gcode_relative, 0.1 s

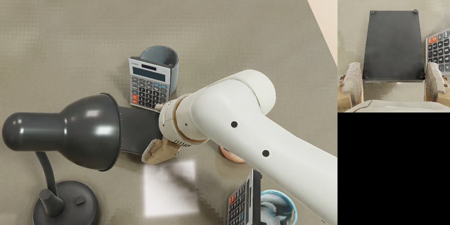R 549 25 64, 39 45 -80, 91 -32 27, 103. Camera 159 32 671, 59 -6 -81, -10 -100 0

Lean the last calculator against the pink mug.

G91 G1 X1.5 Y1.5 Z3.1 A-2.0 B-1.5 C2.6 S61.7
